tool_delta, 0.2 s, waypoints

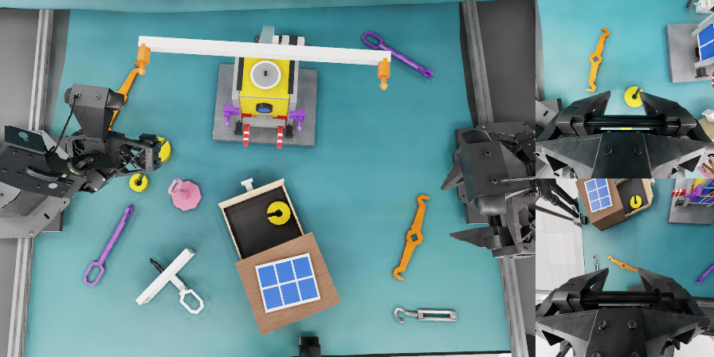R 264 564 69, -40 90 -14, -3 14 99, 63. L -241 727 219, 16 83 53, 98 -10 -15, 62. Camera 778, 0 98 20, 100 0 0

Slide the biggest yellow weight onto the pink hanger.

R500501500500500500500 L493509498482519531501
